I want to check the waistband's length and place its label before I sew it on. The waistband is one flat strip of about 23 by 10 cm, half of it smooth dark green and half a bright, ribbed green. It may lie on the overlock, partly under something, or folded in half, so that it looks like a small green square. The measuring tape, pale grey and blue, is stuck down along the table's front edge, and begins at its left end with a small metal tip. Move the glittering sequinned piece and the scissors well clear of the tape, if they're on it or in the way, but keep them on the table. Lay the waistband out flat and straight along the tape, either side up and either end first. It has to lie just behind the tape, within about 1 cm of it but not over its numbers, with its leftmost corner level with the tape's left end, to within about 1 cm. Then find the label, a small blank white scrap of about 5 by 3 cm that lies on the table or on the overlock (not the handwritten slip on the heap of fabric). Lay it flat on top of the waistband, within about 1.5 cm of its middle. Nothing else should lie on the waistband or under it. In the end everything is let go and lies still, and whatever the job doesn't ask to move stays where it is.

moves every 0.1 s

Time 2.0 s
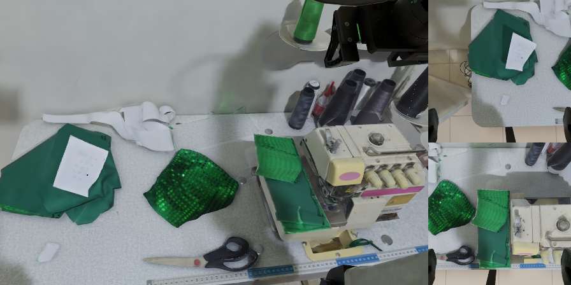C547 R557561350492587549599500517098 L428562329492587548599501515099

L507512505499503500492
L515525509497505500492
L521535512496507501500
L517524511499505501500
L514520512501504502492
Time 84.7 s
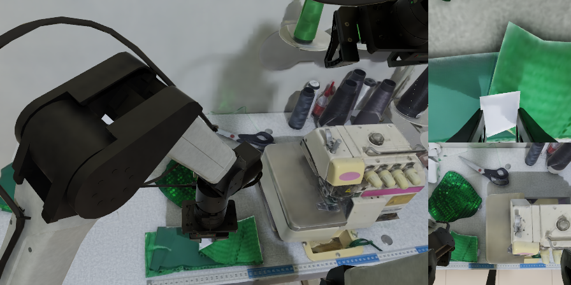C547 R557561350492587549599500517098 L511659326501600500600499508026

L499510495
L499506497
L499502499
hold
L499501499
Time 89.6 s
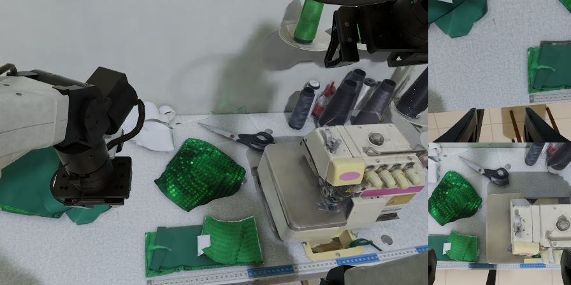C547 R557561350492587549599500517098 L466622322499599515600500509038

L497495500
L498495500
L498496500
L498498500
hold
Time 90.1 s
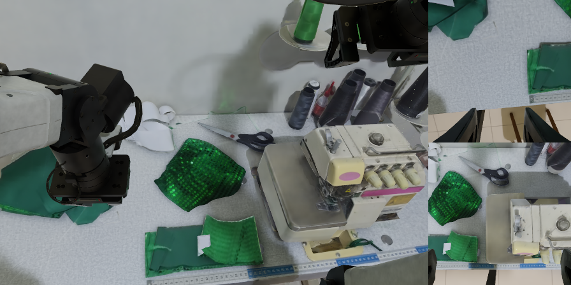C547 R557561350492587549599500517098 L466621322500599516600499509038

hold
hold
hold
hold
hold
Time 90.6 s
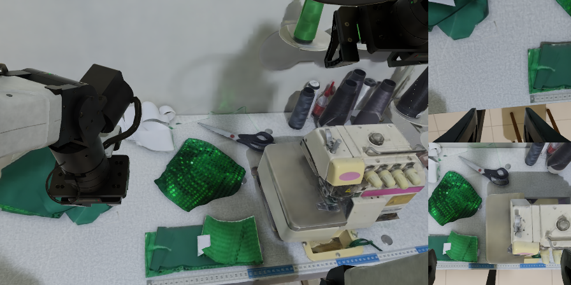C547 R557561350492587549599500517098 L465621322499599516600499508038

hold
hold
hold
hold
hold
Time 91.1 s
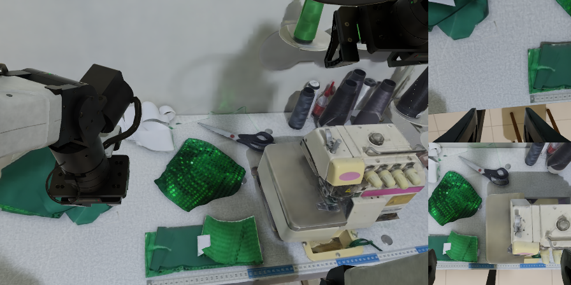C547 R557561350492587549599500517098 L465621322499599516600499508038

hold
hold
hold
hold
hold
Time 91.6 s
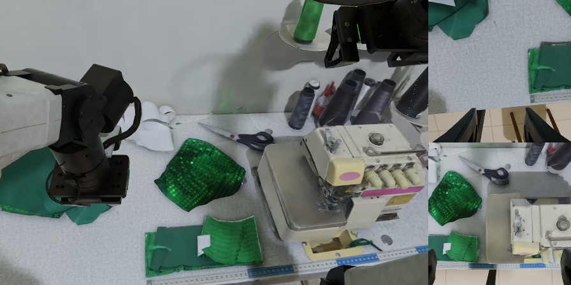C547 R557561350492587549599500517098 L465621322499599516600499508038

done
